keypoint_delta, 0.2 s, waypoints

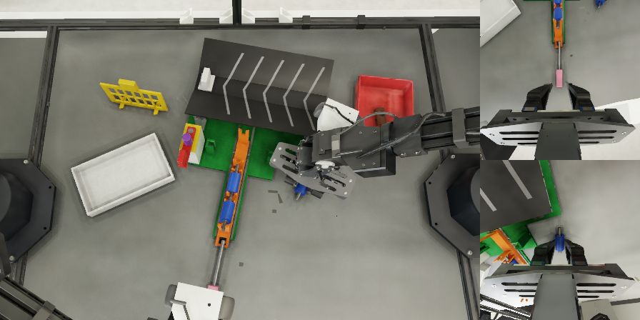R 124 764 190, 0 100 0, 90 1 -44, 20. L -61 699 -45, 9 89 45, 98 1 -21, 39. Camera 780, 0 95 30, 100 0 0

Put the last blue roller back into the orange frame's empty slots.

R500479500519501492483501509 L500500500505500499496500501
